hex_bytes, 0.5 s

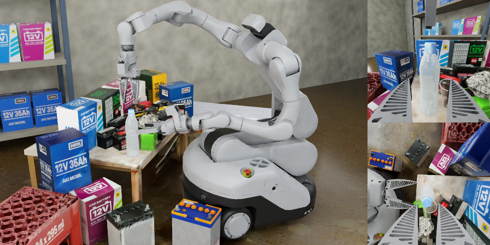R -258 570 1874, -1 100 1, -97 -1 24, 45. L -198 708 1856, -92 22 32, 33 0 95, 90. Camera 861, 0 34 94, 100 0 0

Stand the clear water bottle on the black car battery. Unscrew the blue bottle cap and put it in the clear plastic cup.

7E08069E17FF7F4800A8F80180EAA680180480C541
